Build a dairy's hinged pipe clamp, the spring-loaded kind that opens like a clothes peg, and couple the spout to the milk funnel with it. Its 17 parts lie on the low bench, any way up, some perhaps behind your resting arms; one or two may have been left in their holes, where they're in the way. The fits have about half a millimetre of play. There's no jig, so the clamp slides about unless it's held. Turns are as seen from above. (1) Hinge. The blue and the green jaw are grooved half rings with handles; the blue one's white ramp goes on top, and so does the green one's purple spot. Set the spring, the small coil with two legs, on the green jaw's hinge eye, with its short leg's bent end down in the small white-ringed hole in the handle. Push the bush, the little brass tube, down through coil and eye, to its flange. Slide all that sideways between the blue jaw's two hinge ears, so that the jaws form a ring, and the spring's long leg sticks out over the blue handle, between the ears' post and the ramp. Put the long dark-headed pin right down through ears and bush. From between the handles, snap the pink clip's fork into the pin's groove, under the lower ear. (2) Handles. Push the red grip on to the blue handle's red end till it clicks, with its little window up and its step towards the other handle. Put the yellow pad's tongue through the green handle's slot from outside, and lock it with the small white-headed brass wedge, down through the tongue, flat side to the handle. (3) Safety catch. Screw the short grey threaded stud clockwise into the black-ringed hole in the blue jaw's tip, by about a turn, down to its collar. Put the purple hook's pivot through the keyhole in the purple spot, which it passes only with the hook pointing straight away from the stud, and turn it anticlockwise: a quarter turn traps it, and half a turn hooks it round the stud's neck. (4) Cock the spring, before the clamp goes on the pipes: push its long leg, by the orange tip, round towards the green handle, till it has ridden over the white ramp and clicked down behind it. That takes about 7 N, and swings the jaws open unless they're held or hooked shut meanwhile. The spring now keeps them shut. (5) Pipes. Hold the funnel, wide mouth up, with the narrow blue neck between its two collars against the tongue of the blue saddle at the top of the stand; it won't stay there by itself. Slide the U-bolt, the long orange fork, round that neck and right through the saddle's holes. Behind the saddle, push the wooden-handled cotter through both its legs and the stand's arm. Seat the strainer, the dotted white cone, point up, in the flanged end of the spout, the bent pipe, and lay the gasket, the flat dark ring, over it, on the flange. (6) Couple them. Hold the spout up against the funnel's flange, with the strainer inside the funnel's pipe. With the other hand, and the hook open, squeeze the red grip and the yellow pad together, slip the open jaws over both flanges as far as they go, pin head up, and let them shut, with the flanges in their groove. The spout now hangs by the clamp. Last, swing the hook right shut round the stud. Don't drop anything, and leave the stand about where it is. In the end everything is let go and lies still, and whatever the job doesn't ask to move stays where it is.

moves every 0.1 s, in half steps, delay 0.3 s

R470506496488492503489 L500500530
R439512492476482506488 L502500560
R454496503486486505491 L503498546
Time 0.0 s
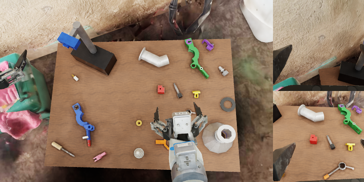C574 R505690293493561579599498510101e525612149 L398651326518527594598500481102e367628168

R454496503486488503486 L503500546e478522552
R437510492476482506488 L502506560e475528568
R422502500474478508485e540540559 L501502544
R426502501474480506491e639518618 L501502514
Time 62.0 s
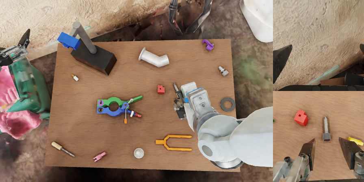C574 R512712303480584550593500537040e573571261 L399651340518527594598500481102e361634182

R497524510494500496491
R498518504494500498500
R498514504
R498514502
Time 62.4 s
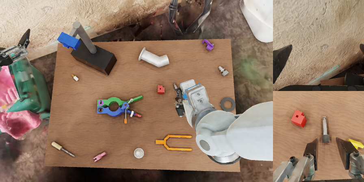C574 R512715305482586547593500536029e572572263 L399651340518527594598500481102e361634182

R498518500
R496518500
R498514500
R498510500
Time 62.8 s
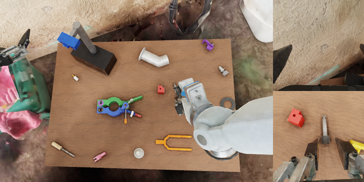C574 R512718306482587546593500536029e570574265 L399651340518527594598500481102e361634182

R498506500
R498504500
hold
R498502498500500500472
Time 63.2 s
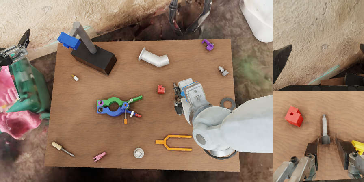C574 R512720306482587546593500536029e569575266 L399651340518527594598500481102e361634182

R498500496500500500472
R498500496500500500483
R498500496500500500488
R498502496500500500488
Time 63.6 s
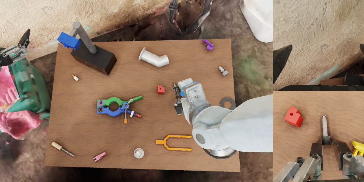C574 R512720307482587546593500536014e569576266 L399651340518527594598500481102e361634182

R496502496498500500488
R496500496
R496500496e506504494
R498502496e505504492
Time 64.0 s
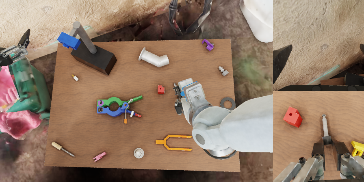C574 R512720307483587547593499536014e569576266 L399651340518527594598500481102e361634182

R498502494
R498502494
R500500496
hold
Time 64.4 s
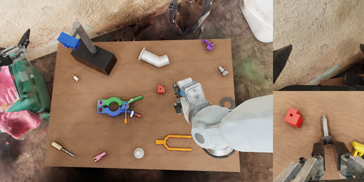C574 R512720307483587546593500536014e571574264 L399651340518527594598500481102e361634182

R498500496
R498502496
R498502496
R498500496
R498500496
R498500496
R501476492496494502490
R505450488490490505490
R505442488485484509490
R497446486481478511490
R481456489479478512490
R460464495479478512490e502474498
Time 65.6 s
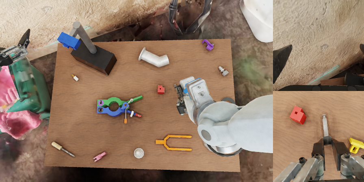C574 R511713303476589538590506543014e573569261 L399651340518527594598500481102e361634182

R472480502504446496490e493486511
R493492511531418482490
R504500500534410477490
R502502494532408478490
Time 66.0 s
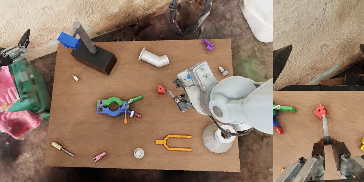C574 R506706302465591522575514564014e574561260 L399651340518527594598500481102e361634182

R504502498534410477490e482484525
R506502498534410477490e483486521
R506502498534410477490
R502500500536410477490
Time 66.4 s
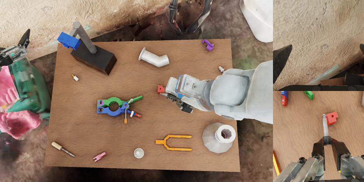C574 R504706302465591522516483597014e570556267 L399651340518527594598500481102e361634182

R504502498534410477490
R506502494534408475490
R508502495534408475490e459482537
R506502496534410475490e458484535
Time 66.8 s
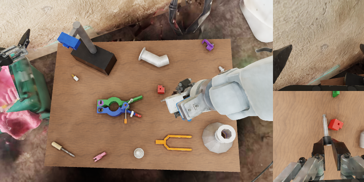C574 R504705302464591523442459570014e562552275 L399651340518527594598500481102e361634182

R504502496534410477490
R502500494534408477490
R506502494534408475490
R506502494534408475490e438492537
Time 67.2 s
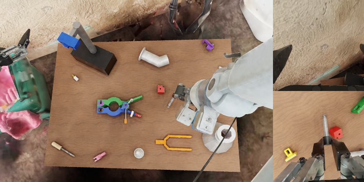C574 R503705301464590523408462504014e551548284 L399651340518527594598500481102e361634182

R508502493534410477490e448496528
R506502498534412477490
R506504494534410475490
R507504491534408475490e432506527
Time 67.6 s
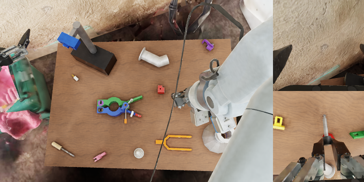C574 R504706301463590523424486436014e535547293 L399651340518527594598500481102e361634182

R509504487532408476490e457508515
R508502495534410477490
R481492491512440493490
R461484485489468509490e519476491
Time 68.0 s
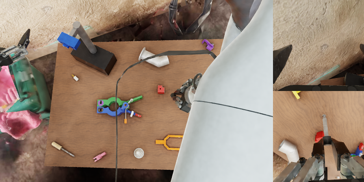C574 R504706300463590522484517403014e523547298 L399651340518527594598500481102e361634182

R448478500485476517490e553474482
R443478512485480519490
R436480509485478521490
R438484506487478521490e543512489
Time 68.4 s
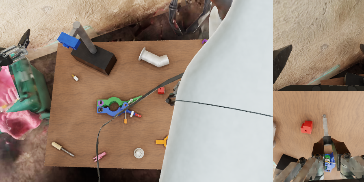C574 R498704296455589507508512401014e521546299 L399651340518527594598500481102e361634182

R438488502487478521490e557524486
R436486507486482523490
R432486507486480523490
R444492506487480521490e539548489
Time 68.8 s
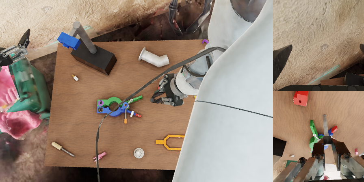C574 R485700295442581489523503403014e527548297 L399651340518527594598500481102e361634182

R462496507493488513490e551540482
R469496510495492510490
R464492503495490512490
R470496502495492510490e529540488
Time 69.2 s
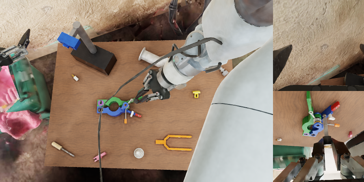C574 R474697295434570472536497407013e534556295 L399651340518527594598500481102e361634182

R476496500495494508490e533538486
R478498504497496508490
R482502503496496506490
R488508501496496504490e519536489
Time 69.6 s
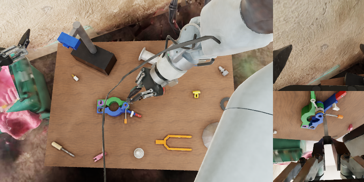C574 R469696294432565466541496409013e538561293 L399651340518527594598500481102e361634182

R488510501498496504490e525542484
R486510503498498506490
R488508503
R494506502e513520489
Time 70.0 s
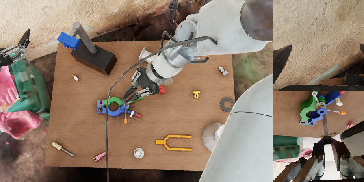C574 R466697294431561462545495411013e541567292 L399651340518527594598500481102e361634182

Re515514489
hold
hold
hold
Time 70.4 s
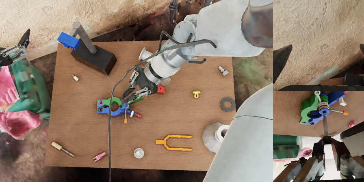C574 R465698295430560461545496411013e543571290 L399651340518527594598500481102e361634182

hold
R502502498
R500504498
R500506498e523522482
R500506498e530528476
R496502502
R496500502
R500504500e519522483
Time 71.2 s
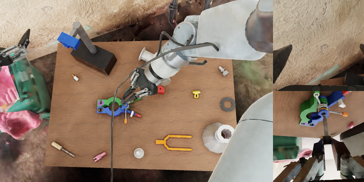C574 R466699294430560461546495411013e546574288 L399651340518527594598500481102e361634182

R500504498e523526478
R496502502
R498502502
R500506500e513520485
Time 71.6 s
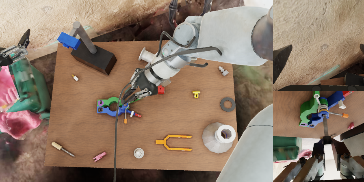C574 R465699294430560461546496411013e549577285 L399651340518527594598500481102e361634182

R500506498e515526481
R498506500
R498506502
R500508502
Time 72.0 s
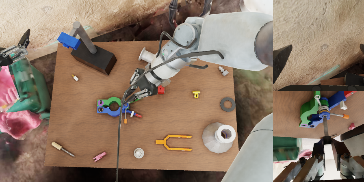C574 R465700294430560461546496411013e551580283 L399651340518527594598500481102e361634182

R500508500e509524485
R500508500e511528481
R498506502
R498504500
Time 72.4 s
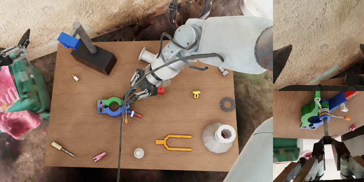C574 R465702294430560461546496411013e552584281 L399651340518527594598500481102e361634182

hold
hold
hold
R500508500
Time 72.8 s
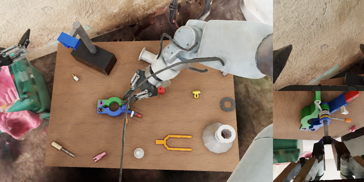C574 R465703294430560461545496411013e553587279 L399651340518527594598500481102e361634182

R500514500500500502490
R502518500
R502518502e499532486
R502514502e503532484
R500508502
R500508502
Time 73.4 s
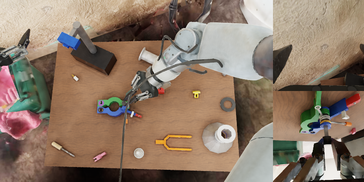C574 R465706294430560461546496411013e552589279 L399651340518527594598500481102e361634182

R500508502
R500508500e501524488
R500510500e501526484
R500514500
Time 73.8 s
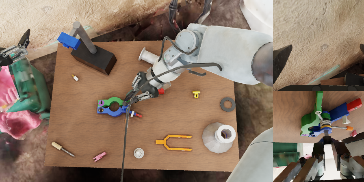C574 R465707294429559461546496411013e553593277 L399651340518527594598500481102e361634182

R504518498
R504514496
R504508496e498512494
R502504498e500510494
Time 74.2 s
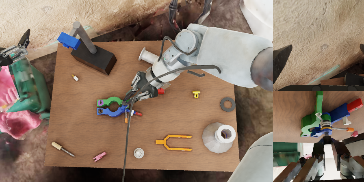C574 R465709295429559462545497411013e553595275 L399651340518527594598500481102e361634182

R502504498
R504504498
R504504498
R504504498
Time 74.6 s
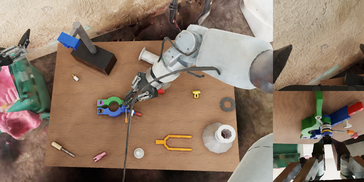C574 R465709295429559462545497411013e553596275 L399651340518527594598500481102e361634182

R504504498
R504504498
R504504498
R502504498
R502504498
R504504498
R502502500502500498490
R500498502506500496490
R500500500
R500502500
R502504498502500498490
R502504498504500494490e509504489
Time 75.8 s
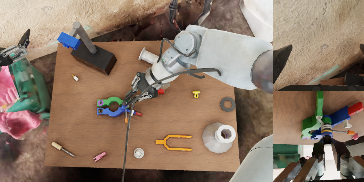C574 R465709295430561463545498411013e554595274 L399651340518527594598500481102e361634182

R500504498498500496490e501510492
R500504498492500501490
R502504498498500504490
R502504498506500506490
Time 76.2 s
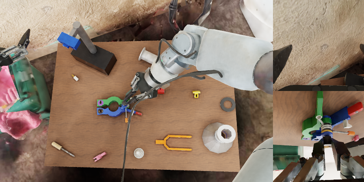C574 R465709295431562463545497411013e555596273 L399651340518527594598500481102e361634182

R500500498502500504490
R498500498498500498490
hold
Re500508496
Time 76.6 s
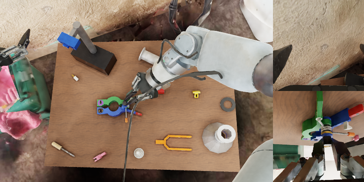C574 R465710295429561464545499411013e555597273 L399651340518527594598500481102e361634182

Re500508494
hold
hold
hold
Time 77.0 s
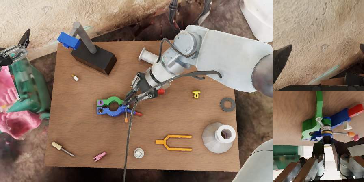C574 R465710295430561463545498411013e555597272 L399651340518527594598500481102e361634182

R500502498500500500514
R500502498500500500509
R498500498500498500507
R496496500
R496496500
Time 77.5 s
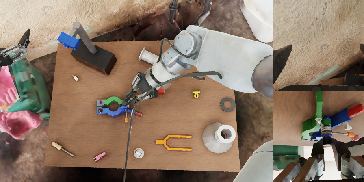C574 R465710295430562463545498411021e555598272 L399651340518527594598500481102e361634182

R496496502
R504474506
R515452509500502500500
R497460484495510490510
R475480454489516481510
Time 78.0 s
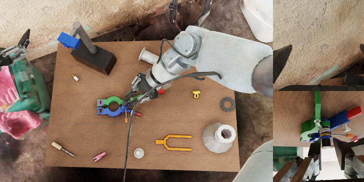C574 R467708295431562462546497411022e557596271 L399651340518527594598500481102e361634182

R457486427486516479508
R459488429488518479500
R459486429488518479506
R459488427486520479505
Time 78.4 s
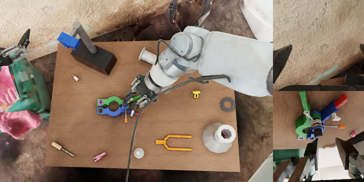C574 R464706287437570467532484407032e561592269 L399651340518527594598500481102e361634182

R471488454466544476500
R485490481446568472500
R496496502442578468500
R496496504442580468500
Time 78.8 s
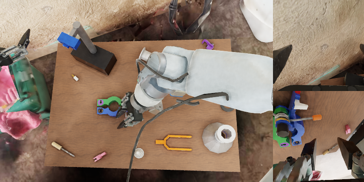C574 R458705276442575468508466406036e563592266 L399651340518527594598500481102e361634182

R498496502442580468500
R498496502442578470500
R496496504442578470500e495482518
R504502506437582462500e494476527
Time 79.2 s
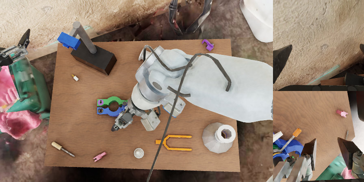C574 R457704276442575469443435450036e564595263 L399651340518527594598500481102e361634182

R504502502429590459500
R506500498423598455500
R506500494416604454500e497488510
R507498489412606454500
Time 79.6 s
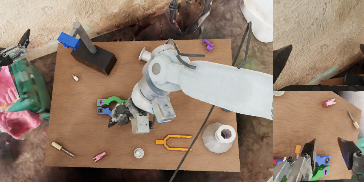C574 R456704278441575471420440508036e564595263 L399651340518527594598500481102e361634182

R493498462435580461505
R481498437464550467505
R466494422484526477505
R465494428489520481500
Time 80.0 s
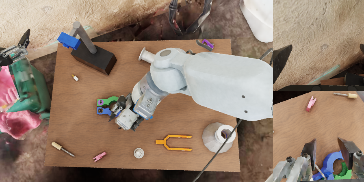C574 R456705278444578472432475569038e564594264 L399651340518527594598500481102e361634182

R475494454493510488500
R477500464495510492500
R484510469495514488500e493524492
R481510461495512490500
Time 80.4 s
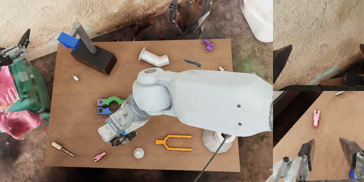C574 R451706266452584474442492581042e563597263 L399651340518527594598500481102e361634182

R482504473497508492500
R487506483498506496500
R487508489
R491510491498504498500
